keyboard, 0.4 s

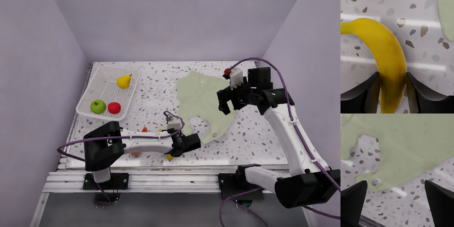R 252 622 412, -31 75 59, 84 -7 53, 87. L 1 802 290, -12 79 61, 99 6 11, 37. Camera 850, 0 87 50, 100 0 0

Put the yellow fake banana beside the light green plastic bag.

L> d4 r15 w1 k2 e1 l2 z28
